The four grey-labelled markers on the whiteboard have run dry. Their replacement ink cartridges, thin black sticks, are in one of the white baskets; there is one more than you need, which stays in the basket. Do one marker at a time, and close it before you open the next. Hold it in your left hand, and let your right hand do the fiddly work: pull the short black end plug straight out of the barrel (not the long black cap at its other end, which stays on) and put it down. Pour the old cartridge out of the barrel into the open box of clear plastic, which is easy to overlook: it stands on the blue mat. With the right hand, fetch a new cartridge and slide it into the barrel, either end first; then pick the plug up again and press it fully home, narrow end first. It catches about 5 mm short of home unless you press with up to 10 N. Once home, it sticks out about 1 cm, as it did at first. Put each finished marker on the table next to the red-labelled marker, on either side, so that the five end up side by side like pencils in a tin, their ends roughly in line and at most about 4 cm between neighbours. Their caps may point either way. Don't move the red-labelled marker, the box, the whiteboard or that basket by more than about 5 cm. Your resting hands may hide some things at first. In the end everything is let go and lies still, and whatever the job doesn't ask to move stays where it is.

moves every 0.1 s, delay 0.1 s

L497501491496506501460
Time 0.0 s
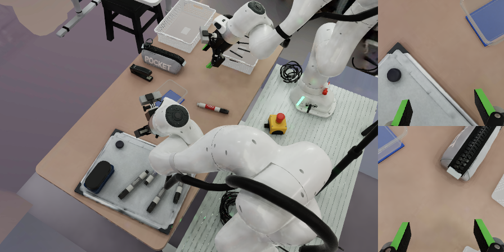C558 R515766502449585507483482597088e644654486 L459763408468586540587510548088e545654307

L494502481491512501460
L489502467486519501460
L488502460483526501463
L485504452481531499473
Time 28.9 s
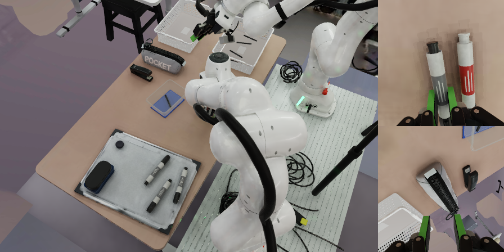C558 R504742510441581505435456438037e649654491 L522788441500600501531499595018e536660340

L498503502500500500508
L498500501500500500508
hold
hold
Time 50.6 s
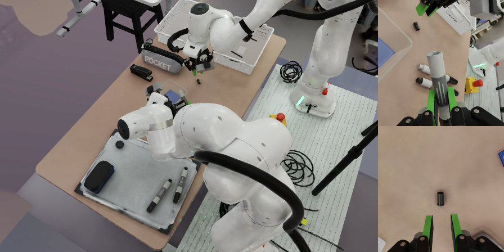C558 R507777493500600500406500466029e614659490 L495758434558550564568427496018e529656324

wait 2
R501511500
R502522501
R500527501
R499523501
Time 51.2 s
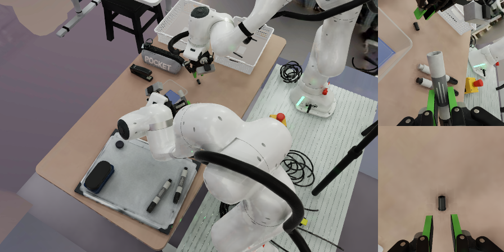C558 R508785493501600500406501465029e612660490 L495758434558550564568427496018e529656324

R499515501
R500514501
R499509501501501500472
R499504500501501500472
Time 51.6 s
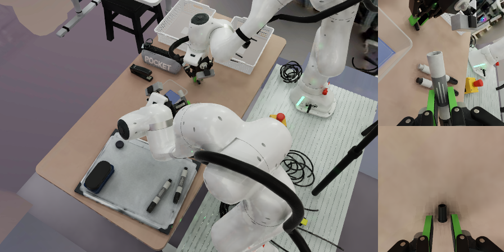C558 R508789493501600500406501466025e609662491 L495758434558550564568427496018e529656324

R499500500500500500475
R500500500500500500485
R500500501500500500488
R500500500500500500488
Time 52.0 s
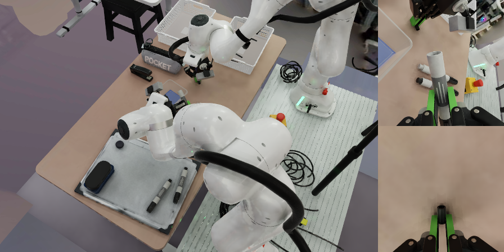C558 R508789493501600501406501466013e610661491 L495758434558550564568427496018e529656324

R500500500500500500488
R500488500
R500475500
R498455496500499502490
R495446493500498504490
R481449475501494513490
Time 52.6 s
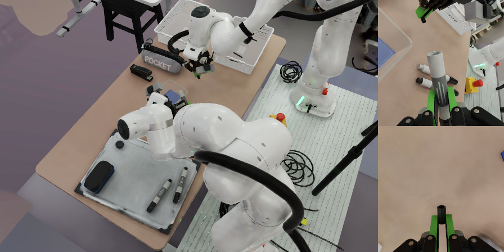C558 R505770490494600501407495463013e618658488 L495758434558550564568427496018e529656324

R469456461503490520490
R463463451505489525490
R464463456506489525490
R465463461507490524490
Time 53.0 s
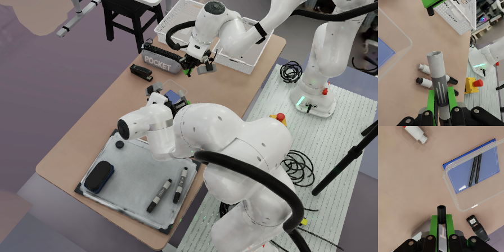C558 R489752471459591504422468447013e624656485 L495758434558550564568427496018e529656324

R466466461507491522490
R479480465506494516490
R490493469504497510490
R502506476502499504490
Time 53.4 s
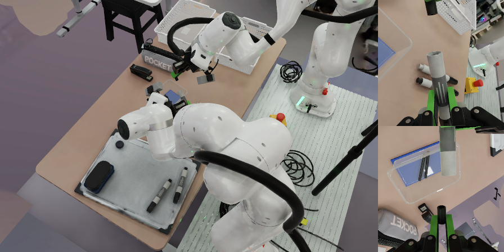C558 R482745457442581507434457438013e625656483 L495758434558550564568427496018e529656324

R508509478
R507507489
R502502497
R499499502
